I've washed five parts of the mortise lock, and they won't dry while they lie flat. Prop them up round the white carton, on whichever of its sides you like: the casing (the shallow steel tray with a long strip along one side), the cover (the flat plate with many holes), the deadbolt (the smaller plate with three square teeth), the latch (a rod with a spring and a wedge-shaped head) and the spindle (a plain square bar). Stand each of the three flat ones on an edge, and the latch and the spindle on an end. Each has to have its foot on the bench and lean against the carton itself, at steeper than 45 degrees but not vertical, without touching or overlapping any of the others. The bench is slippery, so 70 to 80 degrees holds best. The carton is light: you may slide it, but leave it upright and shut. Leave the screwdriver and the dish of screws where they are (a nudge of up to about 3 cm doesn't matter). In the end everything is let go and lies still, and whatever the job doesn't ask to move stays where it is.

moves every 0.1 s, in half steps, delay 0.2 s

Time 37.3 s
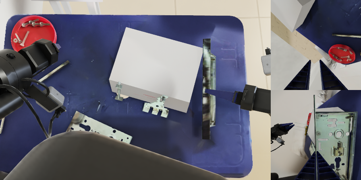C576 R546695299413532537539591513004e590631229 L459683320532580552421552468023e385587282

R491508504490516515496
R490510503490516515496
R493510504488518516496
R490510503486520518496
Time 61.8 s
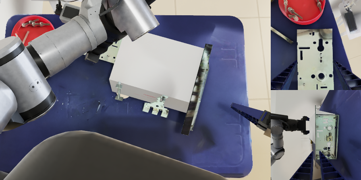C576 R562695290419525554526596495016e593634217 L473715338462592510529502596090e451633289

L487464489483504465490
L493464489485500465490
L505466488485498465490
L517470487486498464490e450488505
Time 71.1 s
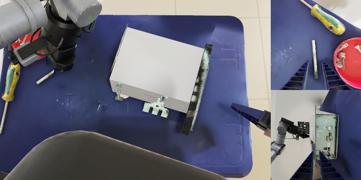C576 R562695290419525554526596495017e593634217 L446717318461587470442502581035e432626295

L504502501
hold
hold
hold
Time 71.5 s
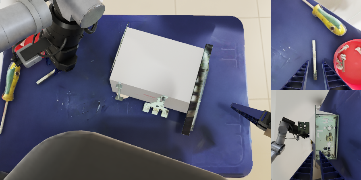C576 R562695290419525554526596495017e593634217 L446718318460587470441501580035e434627295

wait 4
L500506500
L499510498
L499512498
L498508499
L498508499
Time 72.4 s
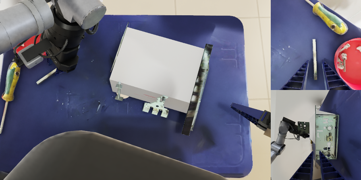C576 R562695290419525554526596495017e593634217 L447720318460587470441501580035e435627295

L498512499
L499512496500498500500
L499508496
L499504498e503492505
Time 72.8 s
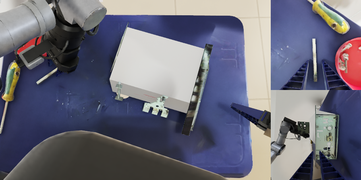C576 R562695290419525554526596495017e593634217 L447722318461587470440501580035e436628295

L499504498e506490507
L493502504
L494504502
L498504501
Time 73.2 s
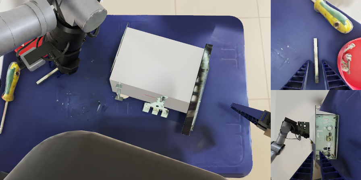C576 R562695290419525554526596495017e593634217 L447723317461587470440501580035e437627295

L500506500
L500500500
hold
hold
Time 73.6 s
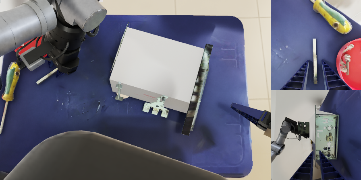C576 R562695290419525554526596495017e593634217 L447723318460587469440501580034e437627295

hold
L498500499500500500466
L498500499500498500466
L500500500500500500480
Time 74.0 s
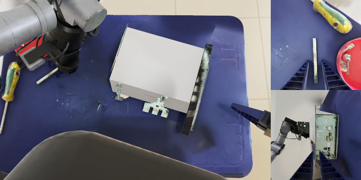C576 R562695290419525554526596495017e593634217 L447723318461587470440501580021e437627295

L500500500500500500493
L500500500500500500493
L500500500500500500493
L500490500
L500480500
L500464500
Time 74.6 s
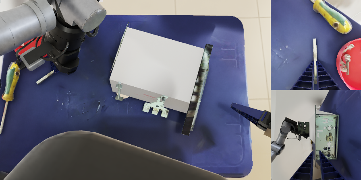C576 R562695290419525554526596495017e593634217 L447722318461587470440500580007e436626295

L502454499
L502470501
L503490503
hold
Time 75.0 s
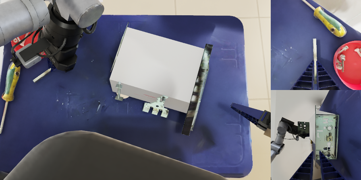C576 R562695290419525554526596495017e593634217 L447716318461587470440500580007e432624296

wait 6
L506494498501508487493
L512490499502516475493
L516490498504520470493
L523490494504520468493
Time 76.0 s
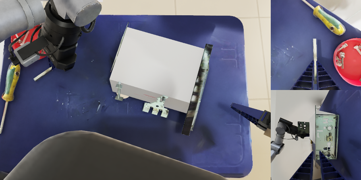C576 R562695290419525554526596495017e593634217 L448714318467590472444505583007e426623296

L529490492504520468493
L531490494504518468493
L535490493504518468493
L536488495504518470493
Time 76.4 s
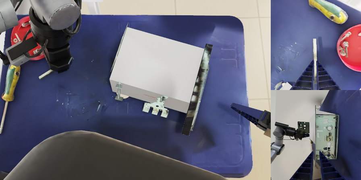C576 R562695290419525554526596495017e593634217 L454712317485596478459514590007e414620294

L539488492504518470493
L541490491504518468493
L539492492504518468493
L540492494504518468493
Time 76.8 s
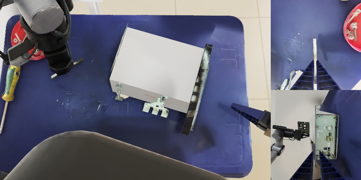C576 R562695290419525554526596495017e593634217 L462710316505598482476518595007e407619291

L540492494504516468493
L540494494504516468493
L537494492504516470493
L536496495504514470493
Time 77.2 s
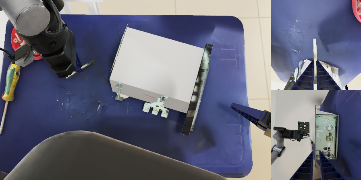C576 R562695290419525554526596495017e593634217 L471708315526595483494519598007e402621287

L532498496504514468493
L530500494504514470493
L516502498502506483493
L516502498502506483493
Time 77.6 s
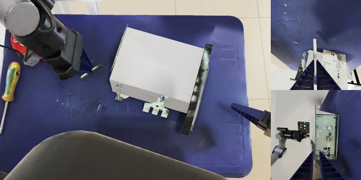C576 R562695290419525554526596495017e593634217 L478707313544588482510515598007e400623284

L520500497504510476493
L514502496501508481493
L510502499502506483493
L512502499503508481493
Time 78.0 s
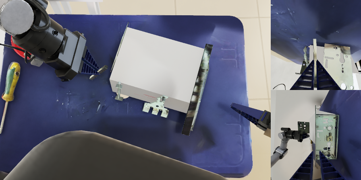C576 R562695290419525554526596495017e593634217 L481707313554582480518512598007e400627281

L510504497503508481493
L506504498501504487493
L506504498500506484493
L510504497504512474493
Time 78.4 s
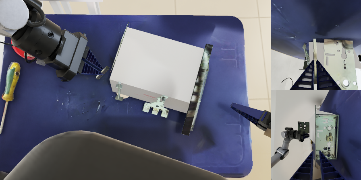C576 R562695290419525554526596495017e593634217 L484707312563575479525506597008e402631279

L504506499502506483493
L498506501
hold
hold
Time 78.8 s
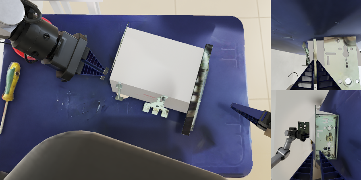C576 R562695290419525554526596495017e593634217 L485707312570567476531501595008e405634279

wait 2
L503504497
L505508497
L506512498
L502508499
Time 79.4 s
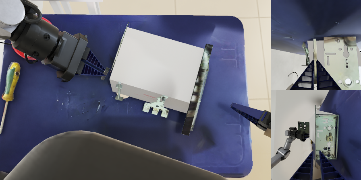C576 R562695290419525554526596495017e593634217 L486708312571567476531502595008e405634278

L504504501502502501493
L506504500
L506504500
L502504499
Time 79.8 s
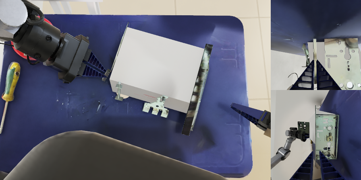C576 R562695290419525554526596495017e593634217 L486709312570567476532501595008e406635279

L501506502
L501506502
L500506500
L500506500
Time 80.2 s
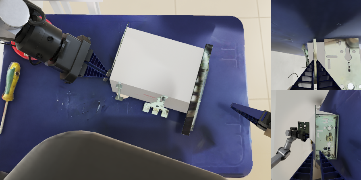C576 R562695290419525554526596495017e593634217 L487710311570567476532501595008e407635279

L500506500
L498506501
L500500500
hold
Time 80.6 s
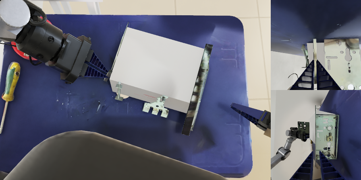C576 R562695290419525554526596495017e593634217 L487710312570567476532501595008e407635279

hold
hold
L498502501500500500514
L498502501500500500512
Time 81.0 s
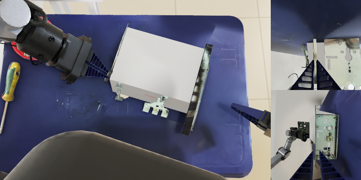C576 R562695290419525554526596495017e593634217 L487710311570567476532501595008e407635279

L498500501500500500509
hold
hold
hold
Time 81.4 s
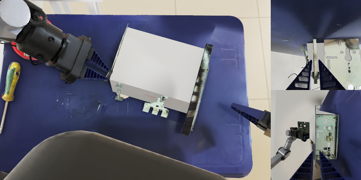C576 R562695290419525554526596495017e593634217 L487710311570567476532501595018e407635279

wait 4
L483490507
L468484511
L472486512
L479476506
L479462506
L486464504
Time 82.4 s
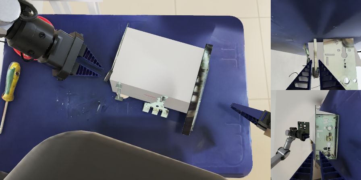C576 R562695290419525554526596495017e593634217 L481706313570567475532501595018e404633279

L498472499
L503486497
L502494501
hold
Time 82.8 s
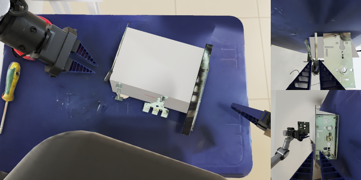C576 R562695290419525554526596495017e593634217 L480701313570567476532501595018e400630278

hold
hold
hold
hold
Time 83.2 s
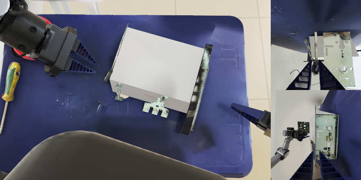C576 R562695290419525554526596495017e593634217 L480701313570567476532501595018e400630278

hold
hold
hold
hold
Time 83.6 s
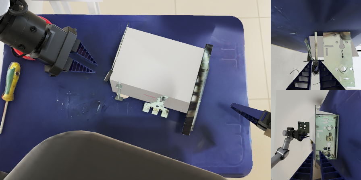C576 R562695290419525554526596495017e593634217 L480701313570567475532501595018e400630278

hold
hold
hold
hold
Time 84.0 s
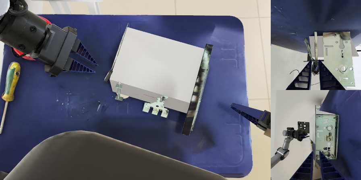C576 R562695290419525554526596495017e593634217 L480701313570567476532501595018e400630278

done
